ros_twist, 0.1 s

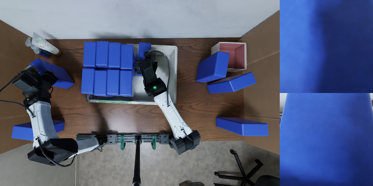R 514 -42 217, 76 11 -64, -1 -98 -19, 71. L 431 540 198, 58 43 -69, 60 -80 0, 67. Camera 289 -12 867, 6 0 -100, -1 -100 0

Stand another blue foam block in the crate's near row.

right_twist: {linear: {x: 0.000, y: 0.000, z: 0.023}, angular: {x: -0.04, y: -0.01, z: -0.01}}
right_gripper: {position: 0.078}
left_twist: {linear: {x: -0.022, y: -0.025, z: 0.084}, angular: {x: -0.03, y: 0.03, z: 0.01}}
left_gripper: {position: 0.055}
